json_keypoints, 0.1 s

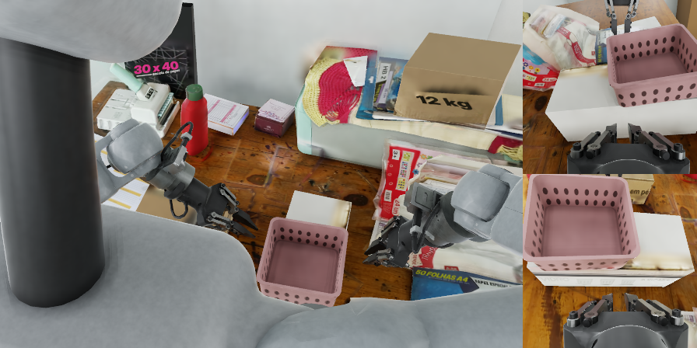R 419 -260 141, 15 46 -87, 99 -1 17, 19. L 422 -31 136, 9 -75 -65, -99 0 -14, 18. Camera -185 -226 969, 66 19 -72, 28 -96 0
{"right": {"points": [401.1, -314.9, 246.4, 400.0, -259.6, 138.1, 438.7, -259.8, 144.7]}, "left": {"points": [411.0, 59.1, 214.1, 402.6, -31.4, 133.4, 440.7, -31.5, 138.7]}}

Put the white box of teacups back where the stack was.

{"right": {"points": [401.3, -308.7, 242.8, 400.5, -253.3, 134.6, 438.9, -253.6, 141.1]}, "left": {"points": [410.9, 52.6, 210.2, 402.3, -37.9, 129.5, 440.6, -38.0, 134.8]}}
